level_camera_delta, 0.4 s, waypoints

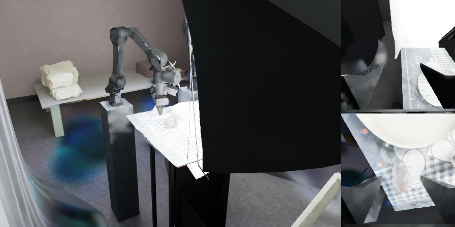R -59 535 1267, -2 100 2, 18 2 -98, 86. L 312 275 1359, 37 61 -70, -88 -2 -48, 86. Camera 570, 0 40 92, 100 0 0

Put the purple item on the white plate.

R498505501500499500500 L500500500500500500500
